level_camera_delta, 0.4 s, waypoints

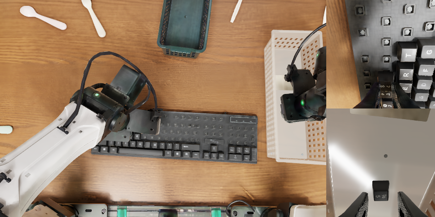R 323 693 133, 1 100 -2, 100 -1 9, 30. L -116 674 110, 0 99 10, -9 10 -99, 14. Camera 719, -2 98 21, 100 2 0

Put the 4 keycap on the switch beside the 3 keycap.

R500501501500499500501 L501500499500500499494
